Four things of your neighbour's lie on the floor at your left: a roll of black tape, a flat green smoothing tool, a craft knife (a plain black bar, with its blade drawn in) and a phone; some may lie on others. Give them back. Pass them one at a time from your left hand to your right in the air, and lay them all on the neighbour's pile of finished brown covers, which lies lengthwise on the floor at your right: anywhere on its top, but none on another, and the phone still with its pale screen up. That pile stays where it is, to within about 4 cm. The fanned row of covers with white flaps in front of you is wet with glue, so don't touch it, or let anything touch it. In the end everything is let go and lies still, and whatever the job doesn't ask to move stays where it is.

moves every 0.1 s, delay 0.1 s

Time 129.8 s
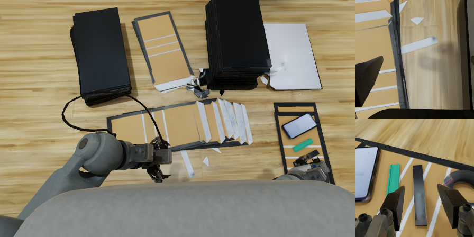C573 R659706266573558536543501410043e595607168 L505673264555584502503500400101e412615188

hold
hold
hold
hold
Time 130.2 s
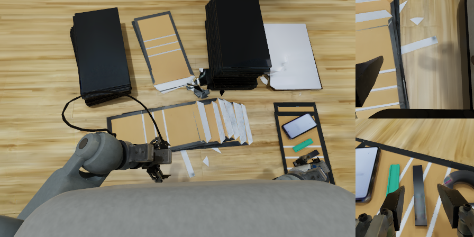C573 R659706265573558536543501410043e595607168 L505673264555584502503500400101e412615188

hold
hold
hold
hold
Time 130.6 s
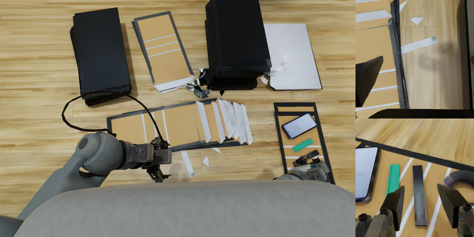C573 R659706265573558536543501410043e595607168 L505673264555584502503500400101e412615188

done
